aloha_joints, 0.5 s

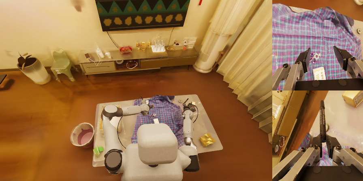R joints -45 69 42 66 73 -21 25, 667 -512 132, 77 -21 -60, -62 -46 -64, 13. L joints 159 76 -95 -79 -149 -7 -34, 613 -97 189, 50 -34 -80, 3 -91 40, 50. Camera -117 70 1427, 62 0 -78, -4 -100 -3
[2.771, 1.330, -1.654, -1.377, -2.597, -0.127, -0.595, 0.49, -0.783, 1.203, 0.726, 1.152, 1.271, -0.358, 0.434, 0.13]

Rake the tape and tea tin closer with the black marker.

[2.771, 1.330, -1.654, -1.377, -2.597, -0.127, -0.595, 0.50, -0.660, 1.170, 0.745, 0.947, 1.282, -0.349, 0.410, 0.00]
